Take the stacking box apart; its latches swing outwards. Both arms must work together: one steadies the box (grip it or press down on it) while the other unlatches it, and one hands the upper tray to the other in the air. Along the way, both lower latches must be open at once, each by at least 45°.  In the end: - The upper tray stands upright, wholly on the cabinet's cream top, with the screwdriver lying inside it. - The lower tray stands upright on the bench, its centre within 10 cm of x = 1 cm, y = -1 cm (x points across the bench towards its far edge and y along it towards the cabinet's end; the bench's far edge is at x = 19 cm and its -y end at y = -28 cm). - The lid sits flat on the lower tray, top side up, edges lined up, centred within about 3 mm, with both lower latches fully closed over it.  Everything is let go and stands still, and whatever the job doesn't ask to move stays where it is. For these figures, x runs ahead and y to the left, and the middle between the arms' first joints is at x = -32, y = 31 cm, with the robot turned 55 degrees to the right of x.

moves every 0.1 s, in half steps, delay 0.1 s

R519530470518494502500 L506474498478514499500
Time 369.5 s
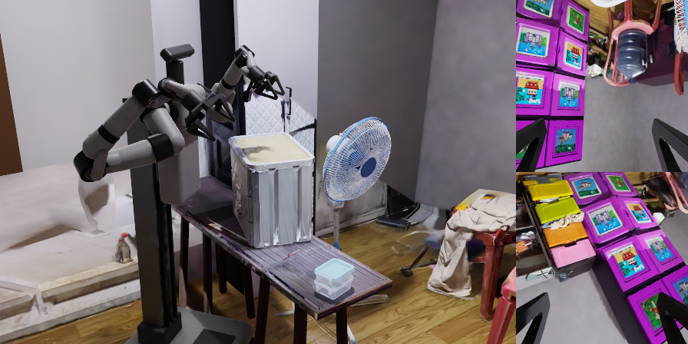C521 R476605609575562478557456569089e376633611 L519606732575561475531502595089e454630795

R540562439534488505500 L512446498460530499500
R553592433543490502500 L527426505447534495500
R555608447545492497500e516530492 L532422501445536489500
R560622464547500494500e515542501 L553434477447538489500e565524473
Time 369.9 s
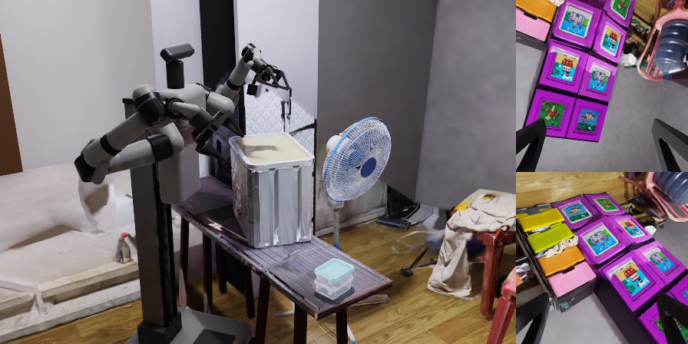C521 R486625597574568504555437556089e378634609 L524594730564545438552533579089e461633792

R565606475544510487500 L573444453449540488500e587526457
R576602486542514487500 L578480426468532492500
R580614491542514494500 L573502413483522495500
R578614494537516498500e535502473 L565534397501516497500
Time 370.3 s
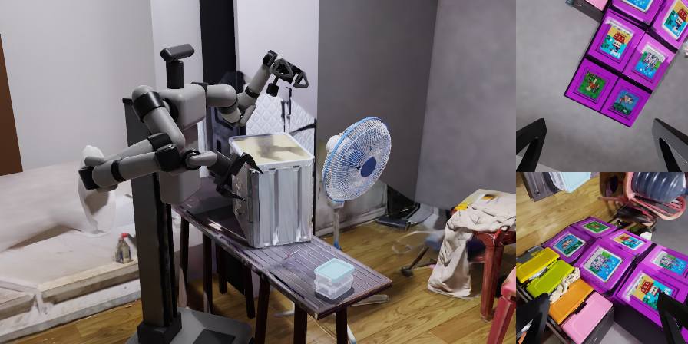C521 R502649594579558519553419526089e382639607 L541591716549525416569548554089e476638783

R577614490534520501500e545496465 L563552389512512498500
R566588494529520503500 L552564388520512497500e553492458
R555570493518518504500 L544566396524512496500e549482464
R549558500516514503500 L539564417528512495500
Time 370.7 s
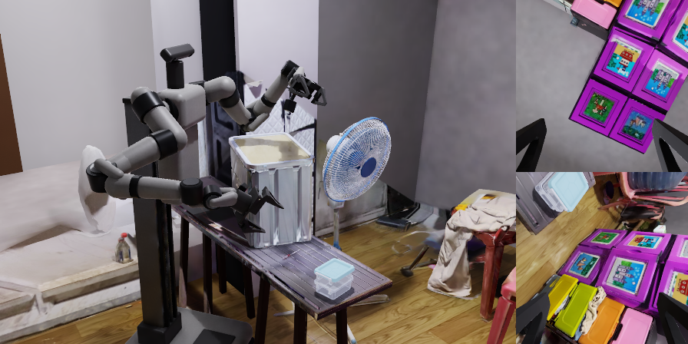C521 R515671594580556521557418499089e390636600 L552606693542537417574540554089e489639772

R543558502515514505500 L537562430526514495500
R553554507515520507500 L539570442527512497500
R565554515515522507500 L533578442527512499500e528458488
R580558523513528508500 L528586435532512500500e530436500
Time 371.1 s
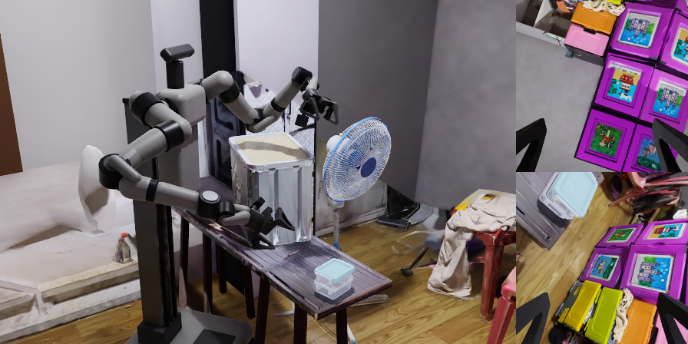C521 R523689598578560519563425479089e401636597 L559621677534550420580529552089e497634763

R588570526514534514500 L531590438539510497500
R585590544512538521500 L524592430543510496500
R582600546507542527500 L512592419545510495500
R578598553504542528500 L510594426546514492500e536434426
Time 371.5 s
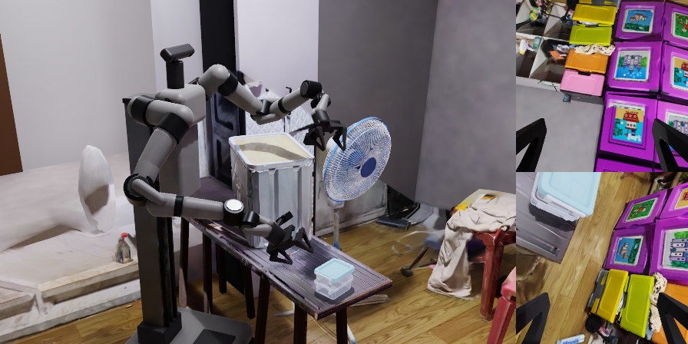C521 R538710605569573502566439457089e418652608 L564643663530572438584511553089e504624755

R577596556502542529500 L512594437545516489500e529428424
R565572551502532523500 L515566465531514487500
R552548545502524516500 L516542484520510491500
R531518521498512507500 L509522495511506496500
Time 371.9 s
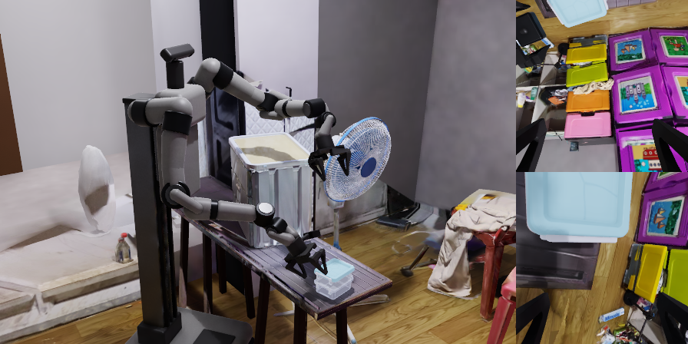C521 R549728615552584488564452441089e437660622 L565659653529583453590493544089e508615743

R513500506 L505510502e501480497
R502498495 L501502504e501484504
R501498496 L505500507
R501496496 L508504510
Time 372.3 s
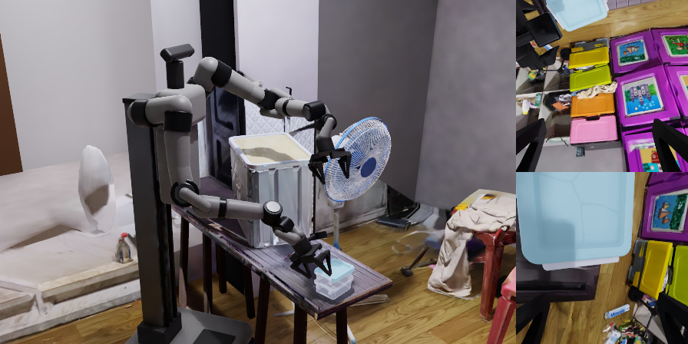C521 R551729616552585487564452440089e442660625 L564660652528584454590493542089e508612741

R501498496 L508504510
R501500496 L505504509
L505502507
hold
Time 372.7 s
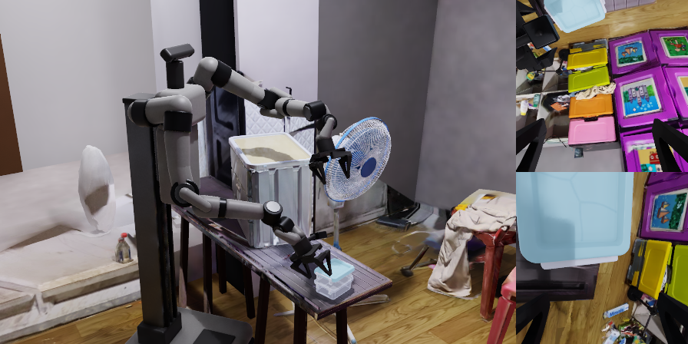C521 R551729615552585487564452440089e442660626 L565660653528584454590493543089e508612741

hold
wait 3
R503522508503502501500 L497520499504504499500
R504546518 L497538497509510497500
R509550525 L494550494511514496500
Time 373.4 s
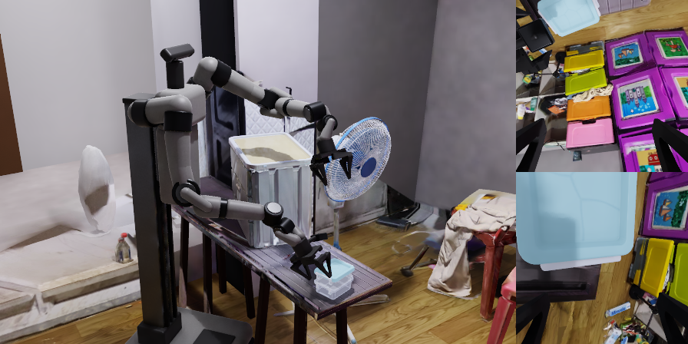C521 R551733615550585486564453439089e444660628 L566664655530586458591489541089e508610740

R514540529 L493552487513516495500e500460468
R514524523 L495544487512516492500e499456462
R515510518 L497536484510516492500
R517496513 L488540485506518494500
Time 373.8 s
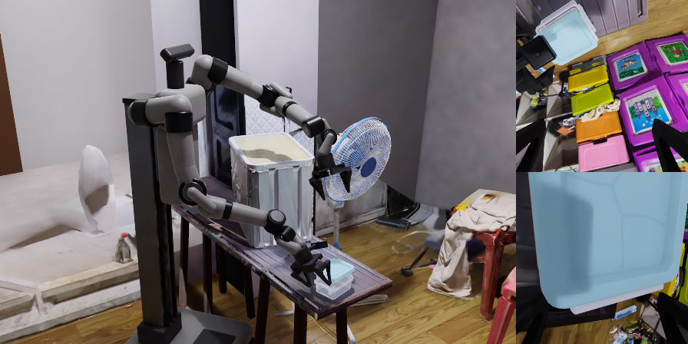C521 R552740620550586487564454439089e448661632 L565676654530588464594481530089e508606735

R517494511 L481548488504518492500
R512498511 L480552497504518492500
R509500507 L483550500503518490500e495490487
R508498506499500498484 L489544504501518485500
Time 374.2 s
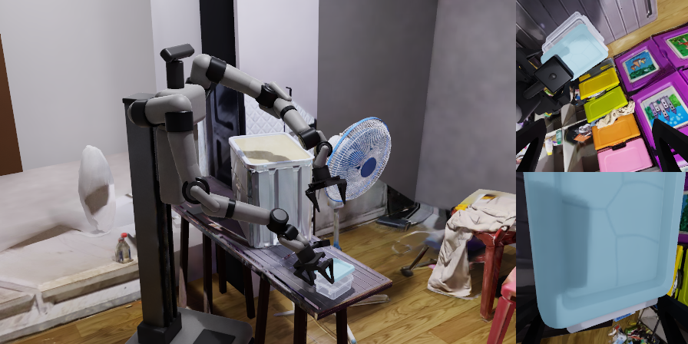C521 R554739621550586487564453439089e450660634 L561688654530588463595474516089e507605732

R506498506501500497484 L490542508501516485500
R506498506501500497492 L486548507501518485500
R503500503 L481552507501518485500
R490500501499486498500 L487548498500518483500
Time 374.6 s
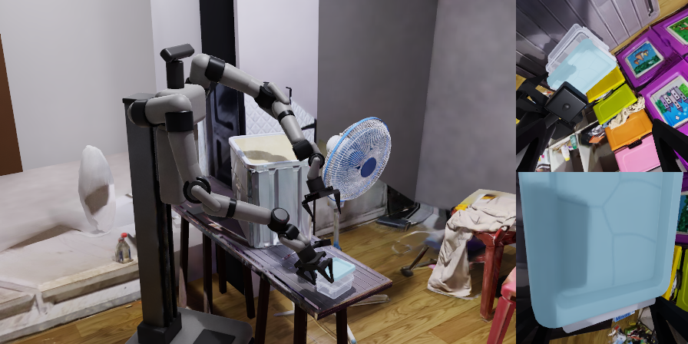C521 R555739622550585486563453439076e449660633 L559699657535585460593464505089e506605731

R478500497499472498500 L482544485498522484500
R465504491500464500507 L482544479499522485500
R455512492503462503500 L488544477500522487500
R453510499503458503500 L490534472497514492500
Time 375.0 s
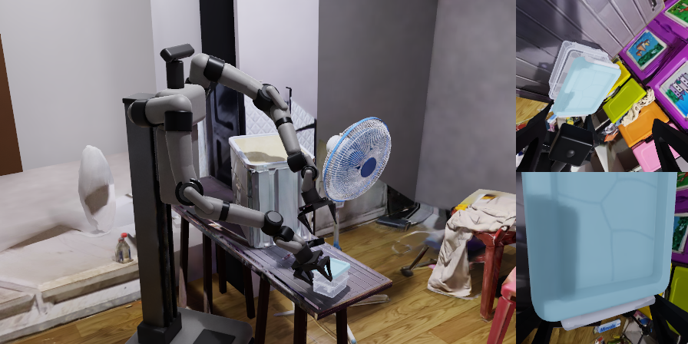C521 R551738620554584497574451455076e444659626 L557708656538581455588453491089e505606726

R456508501501458504500 L484524467497506497500
R458506502501460504500 L482522466e491510463
R460506506503460501500 L481524471e490510459
R470500504503468501500 L488516470
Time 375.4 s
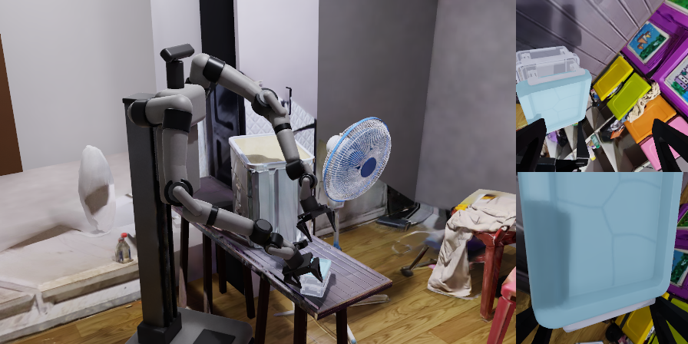C521 R543739621552584514585451479076e438657618 L555714652539580455587452489089e504609720

R479500501503476501500 L487514464
R488500502503486501500 L488518470
R494502502 L482524472e487516464
R497500503 L484516474e485508463
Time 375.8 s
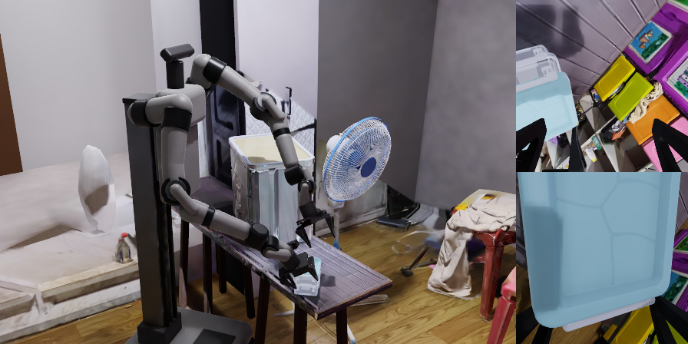C521 R540739621550584519587452487076e437655615 L554717648539580454587451489089e502612715

R497500503 L486508473
R497500503 L492500477
R497500503 L495502491
L496502495
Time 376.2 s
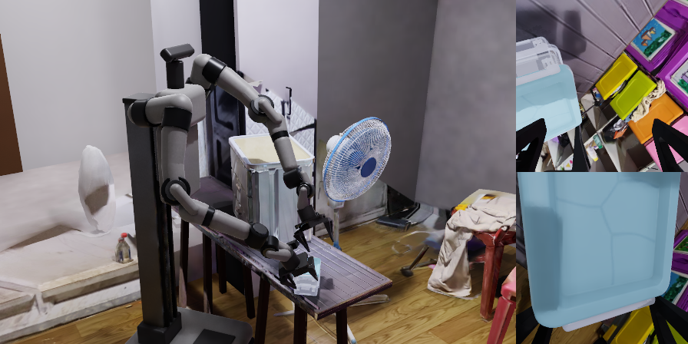C521 R540739621550584519587452488076e437655615 L553717645539580454586451489089e501613711

L497502497
L494502496
L494502496
L495502498
L497500497
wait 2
L496524499501502502500
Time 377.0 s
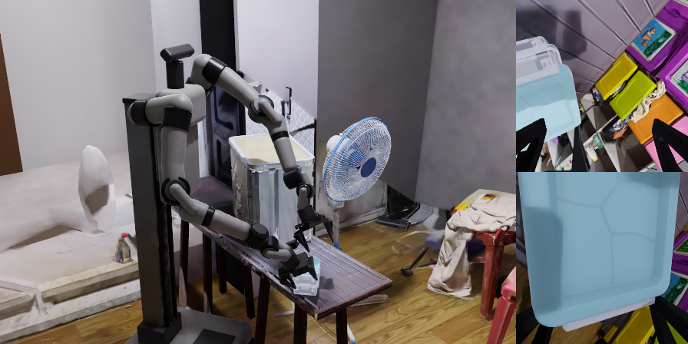C521 R540739621550584520587452488076e437655615 L553718645539580453587451489089e500614711

L492548501
L486548507503500503500
L481534507504500505500
R500500494 L484522510506502504500
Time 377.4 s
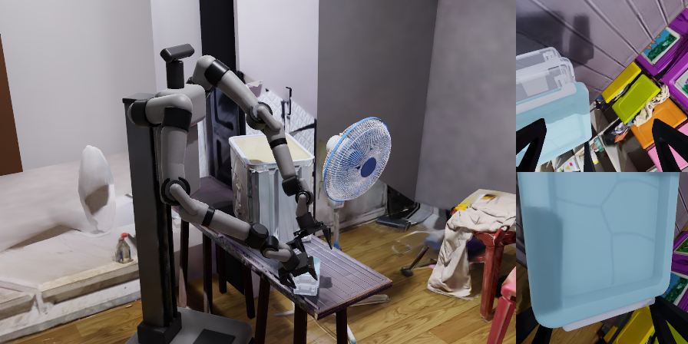C521 R540739621549585520587452488076e437655615 L552725645538580454588453490089e499619709

R500500487 L483522512506502504500e492506490
R497502480 L485520512504502505500e493504492
R496502472 L487518511
R498504469 L487516511
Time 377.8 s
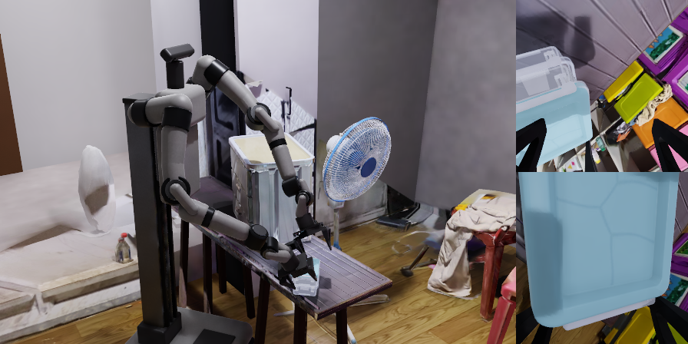C521 R539739620549584522587452488076e437654615 L551725644537580453588453489089e498619708

R498504465 L490516514
R498506463 L491516516
R499508460494504500500 L491516518
R496510459494506500500 L493516517
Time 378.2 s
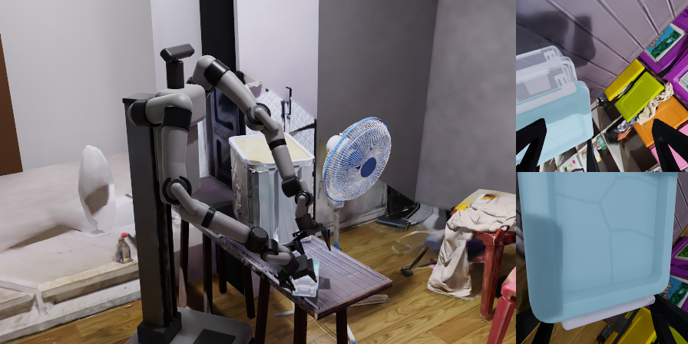C521 R539739618549584524587452489076e438654615 L551725644537580453588453489089e498619707

R494512458494506500500 L493516517
R493508462494504500514 L498508513504500499500
R493502467492504501508 L505500507
R494488483488506496491 L508494504501500497500
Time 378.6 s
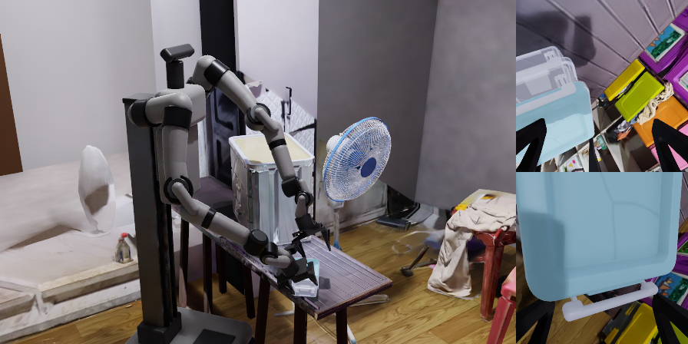C521 R538741613549585521587453488086e438654615 L551725644537580453588453489089e498619707

R499476498486508490487 L511490500
R488482508485508488482 L511484500
R470494506485510493488 L507480502
R474504499490506497494 L507482502
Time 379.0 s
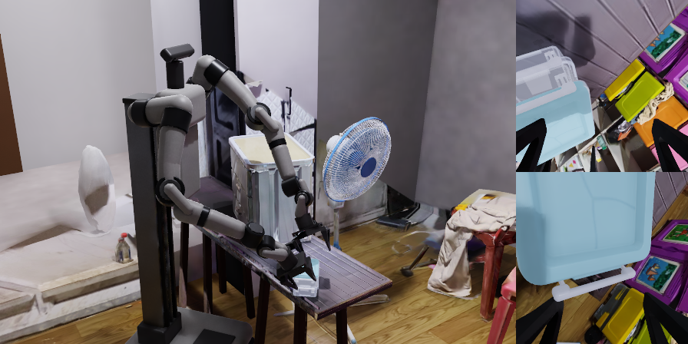C521 R537735614555583510583446488060e432654612 L550724644536581453588454488089e498618708

R490504495 L511488502
R500502494 L510494503
R500500494 L507496502
R500502494 L507496502
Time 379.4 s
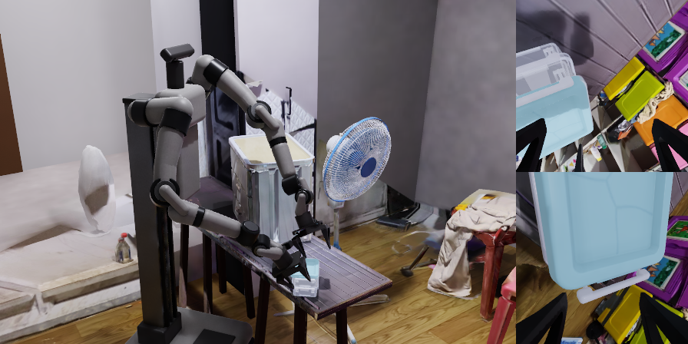C521 R536736615555583510583446488060e429655612 L551723644536581453588454488089e499617708

R502502493 L507494502
R501502496 L507496502
L504498501
hold
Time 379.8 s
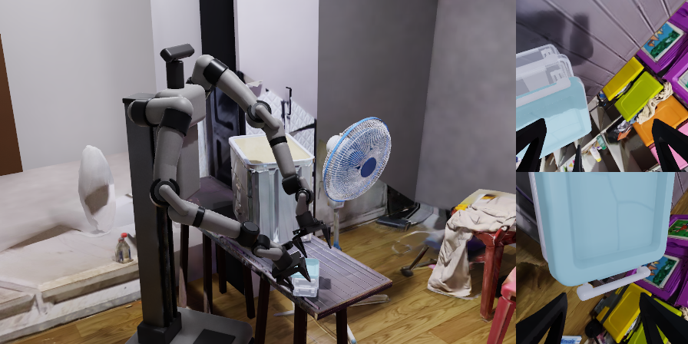C521 R536736614556582509583445488060e429655612 L551723644537581453588453488089e499617708

hold
hold
R498500507497498499500
R496500514497496499500
R500502523
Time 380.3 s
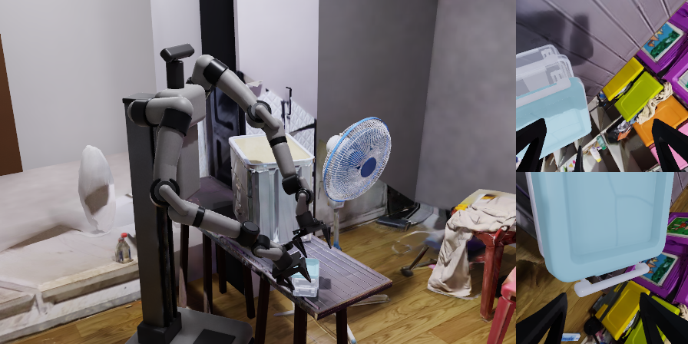C521 R536735614557582508582444490060e429655612 L551723644537581453588453488089e499617708

R499504528
R505506520
R515506514
R517508505
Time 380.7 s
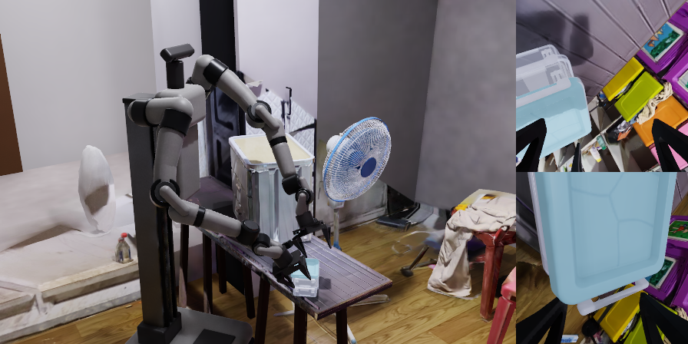C521 R537737618556582508582444490060e430655613 L551723644537581453588453488089e499617708

R512510504
R508510506
R506510504
R499510504
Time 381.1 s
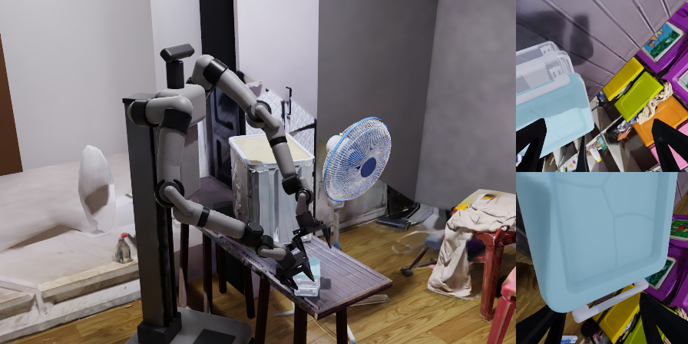C521 R539738616557582507582444490060e432656615 L551723644537581453588453488089e499617708

R499506504
R498502507
R498502507
R499496503
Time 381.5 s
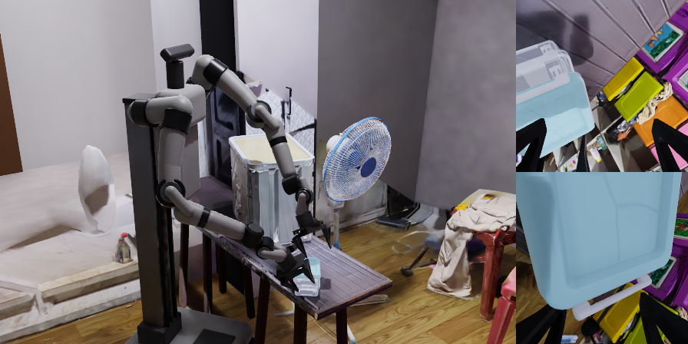C521 R539738616557582507582444490060e433656615 L551723644537581453588453488089e499617708

R497490499
R490482478508494499500
R485472463515490499500
R487482464509494501500
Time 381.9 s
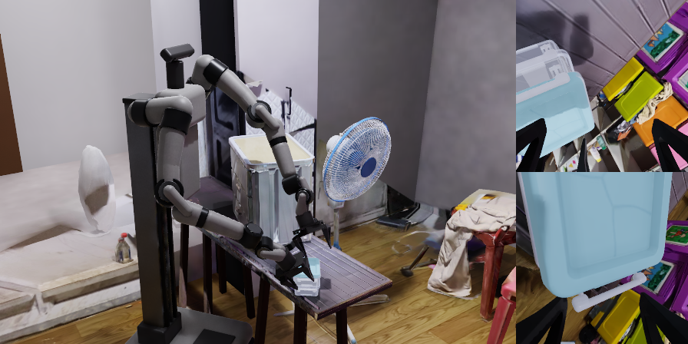C521 R538735614558580515582443491060e432655613 L551723644537581453588453488089e499617708

R493496481
R498502507
R499502509
R498504507
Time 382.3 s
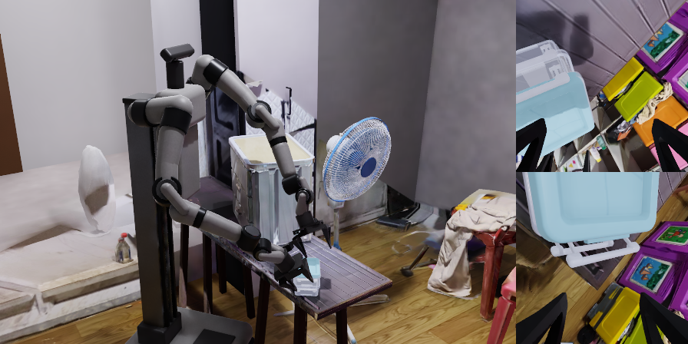C521 R538734610558580514582443491060e431653611 L551723644537581453588453488089e499617708

R496504508
R499500504
hold
hold
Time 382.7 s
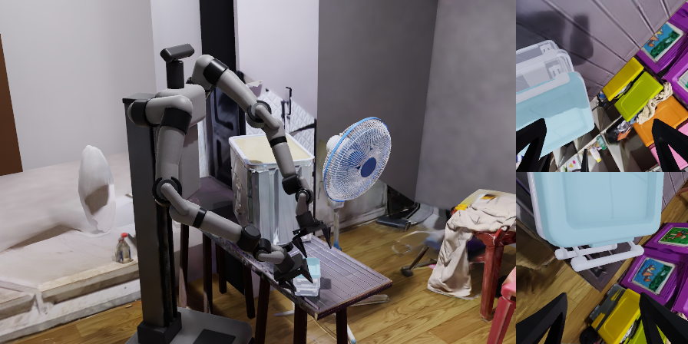C521 R537735611557581516582444491060e431653611 L551723644537581453588453488089e499617708

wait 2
R504502524494498500500
R505506545488494502500
R506506547492496501500
R501506527
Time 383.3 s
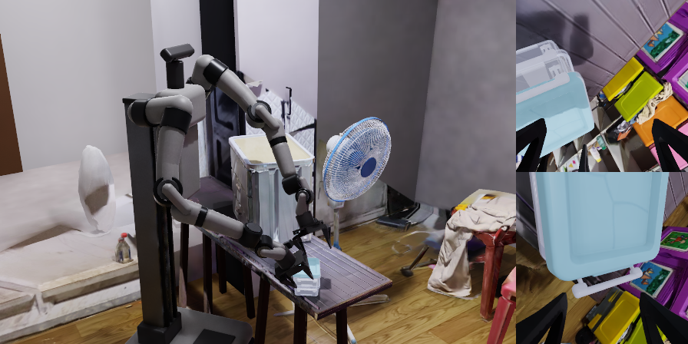C521 R539735619556582515583444495060e432654612 L551723644537581453588453488089e499617708

R503512509
R509512501
R512512498
R511510496
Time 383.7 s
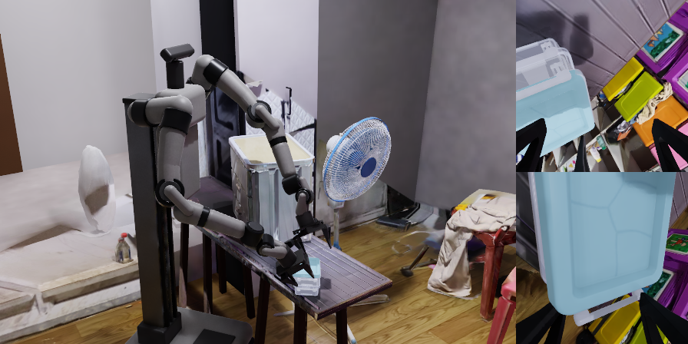C521 R539737620555582514583445494060e433656614 L551723644537581453588453488089e499617708

R509508495
R504508494
R502510495
R502508495
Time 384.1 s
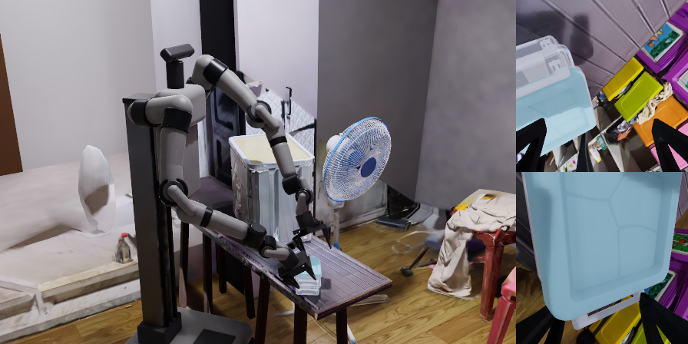C521 R541738620555583514584445495060e435656616 L551723644537581453588453488089e499617708

R501504497
R499502498
R499502496
R501502496
R501502496
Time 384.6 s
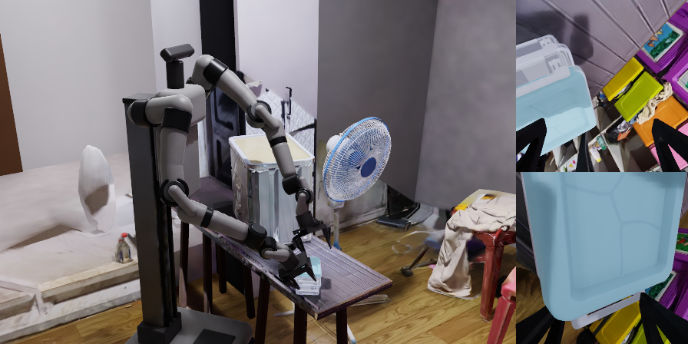C521 R541739620555582514584445495060e436656616 L551723644537581453588453488089e499617708

hold
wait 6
R500496494
R499490490
R498476477506496500500
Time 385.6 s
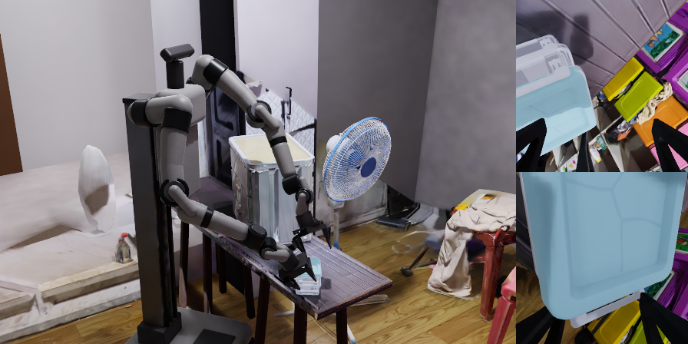C521 R541739618555582513583445496060e436655615 L551723644537581453588453488089e499617708

R496468465513490500500
R498476471508494499500
R498492484
R498500505
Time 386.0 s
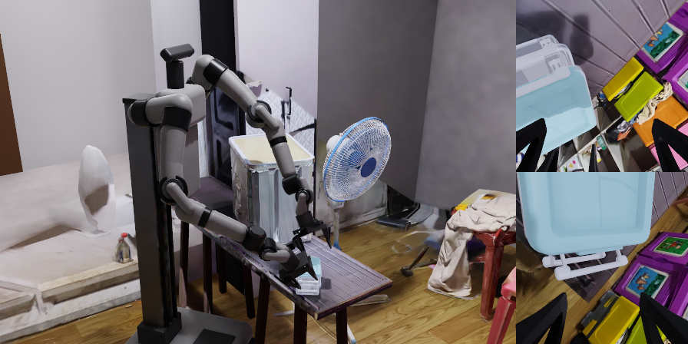C521 R541733612557580518582443496060e436653613 L551723644537581453588453488089e499617708

R497502510
R496504508
R496504508
R498502505
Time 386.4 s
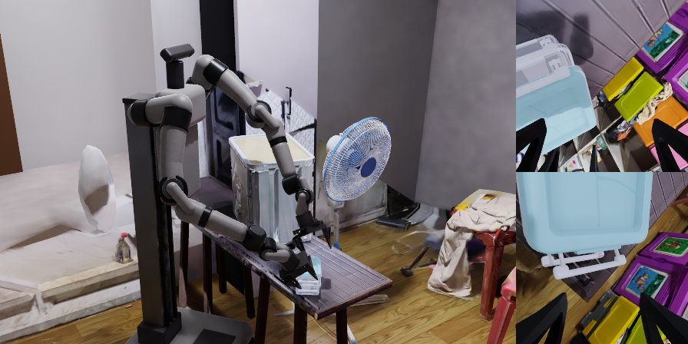C521 R541734613557580519582443496060e436653613 L551723644537581453588453488089e499617708

R498502505
hold
hold
hold
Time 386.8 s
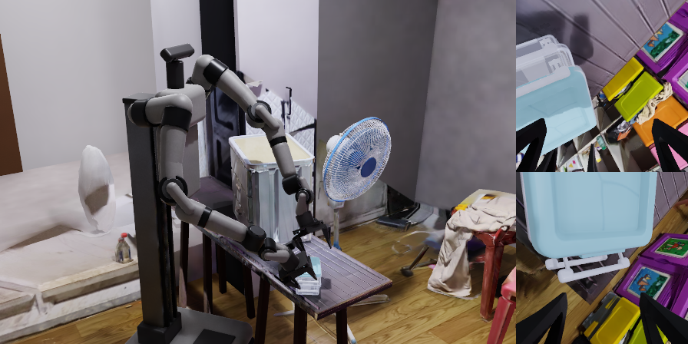C521 R541734614556581520583444496060e434653612 L551723644537581453588453488089e499617708

hold
R486476496503508503500 L497498503499498498500
R473454497508514504500 L494498506
R477460500517528507492 L489500510500496500500
R479482505525542512492 L491500516
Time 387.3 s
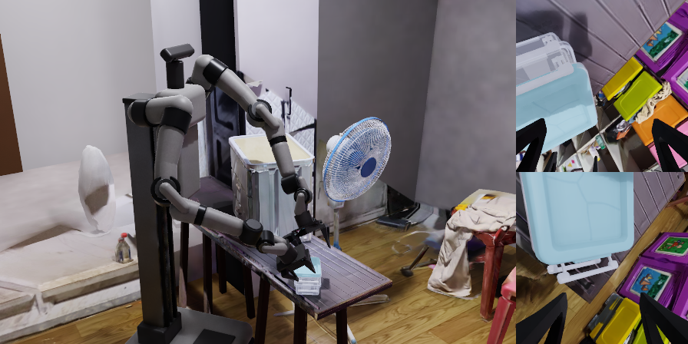C521 R538727615556580520583447483056e429654611 L550723644538580454588453490089e499616709

R486486522530548513490 L491500518499496498500
R493482528532550512495 L491500518499494498500
R496480525534552511492 L491500516
R497478527534550511494 L491500516502496499500
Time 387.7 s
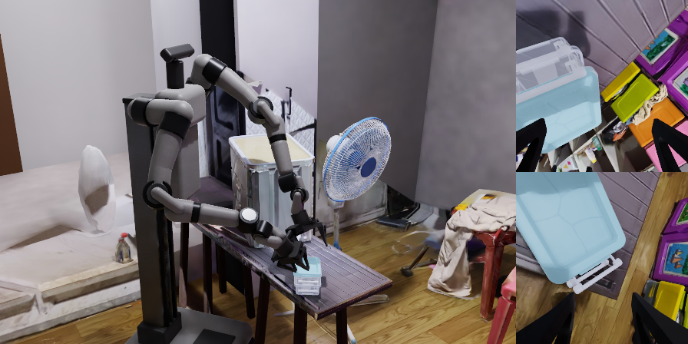C521 R536724620555581518573463443044e423658614 L548723647539580454588452492089e501613711

R497480529534550511490 L491500516
R499478526533550510494e500540553 L489500517500496500500
R499476528533550510491 L491500516500494500500
R498478530533550510494 L491500516
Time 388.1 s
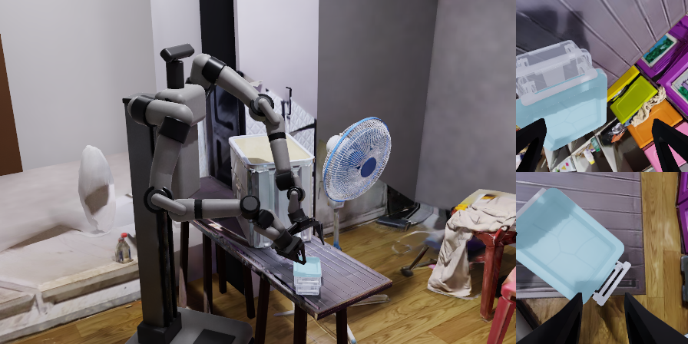C521 R535720626554582519550487414032e423665622 L546722649541580455588452495089e501612714

R500482523525538506494 L492500513499496498500e507498521
R502484512516528503500 L494500513e507500521
R500492500505516502500 L500500506
R501496497500506500500 L497502503
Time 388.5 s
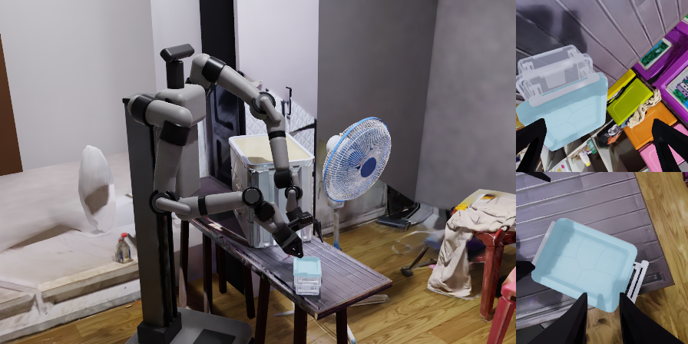C521 R535717630555581520532501405026e425669630 L545722652543579456587451497089e502611716

R500498494
R499498492 L497500497
R499498492
R500498494
R500500494
R501500496
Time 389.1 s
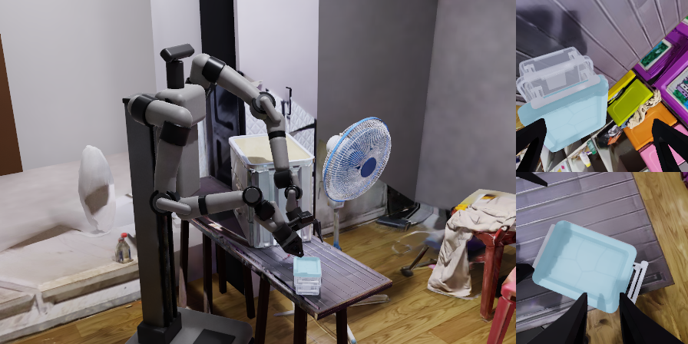C521 R535717630555581519532500405026e425670631 L545722651543579456587451497089e502611716

hold
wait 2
L498510518507496502500
L494518536513492502500
L492544532515490501500
